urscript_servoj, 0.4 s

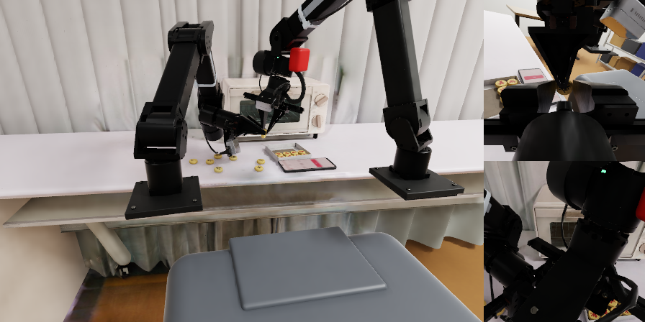R joints 32 109 75 -51 -16 -116, 277 -8 115, -11 27 -96, -52 -83 -17, 13. L joints -18 146 94 -91 69 -47, 275 1 110, -52 -83 -17, -84 48 24, 25. Camera -470 174 352, 91 -14 -40, -15 -99 0
servoj([0.5671, 1.8981, 1.3083, -0.8930, -0.2854, -2.0180]) # right
rq_move(216) # right
servoj([-0.3065, 2.5463, 1.6374, -1.5958, 1.2033, -0.8167]) # left
rq_move(179) # left

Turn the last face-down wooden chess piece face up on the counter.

servoj([0.5397, 1.8600, 1.3732, -1.0124, -0.2907, -2.0467]) # right
rq_move(185) # right
servoj([-0.2893, 2.5455, 1.6702, -1.5920, 1.1403, -0.8333]) # left
rq_move(212) # left
